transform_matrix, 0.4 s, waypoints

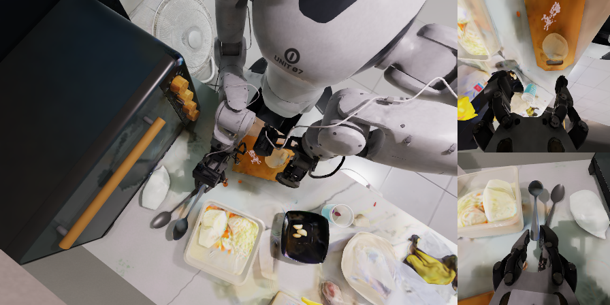R 479 -24 56, 89 13 -43, 11 -99 -7, 19. L 291 150 158, 25 -2 -97, -96 -16 -24, 90. Camera 448 53 771, -15 -10 -98, -56 83 0
right matrix: 0.436 0.108 0.893 0.479 -0.016 -0.992 0.128 -0.024 0.900 -0.070 -0.431 0.056; gripper: 0.019
left matrix: 0.153 -0.956 0.250 0.291 -0.986 -0.163 -0.018 0.150 0.058 -0.244 -0.968 0.158; gripper: 0.090

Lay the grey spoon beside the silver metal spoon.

right matrix: 0.485 0.046 0.874 0.483 -0.041 -0.996 0.076 -0.016 0.874 -0.072 -0.481 0.043; gripper: 0.000
left matrix: 0.152 -0.956 0.249 0.291 -0.987 -0.162 -0.018 0.150 0.058 -0.243 -0.968 0.158
